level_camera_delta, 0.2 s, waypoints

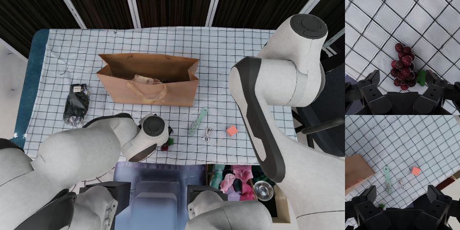R 256 666 266, 0 100 0, 78 0 -63, 85. L -59 973 133, 0 100 -1, 81 0 59, 78. Camera 1026, 0 97 26, 100 0 0

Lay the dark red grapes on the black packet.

R500500500500500500499 L501502500501500500501
